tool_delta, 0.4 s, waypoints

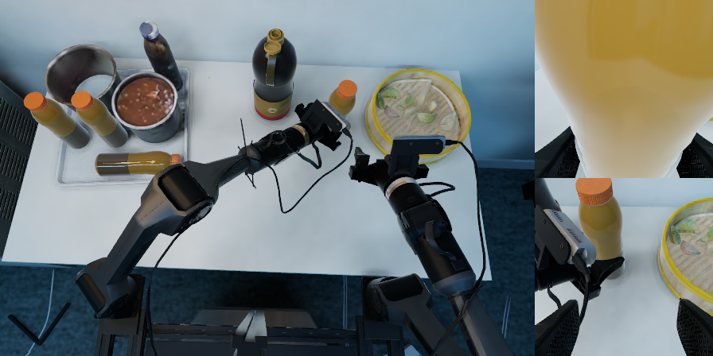R 228 667 277, -6 62 78, 100 5 4, 69. L 178 810 434, 70 42 58, 64 0 -77, 60. Camera 895, 1 95 32, 100 -1 0

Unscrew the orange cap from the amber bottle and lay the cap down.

R549482538490487507499 L484504510500499500460
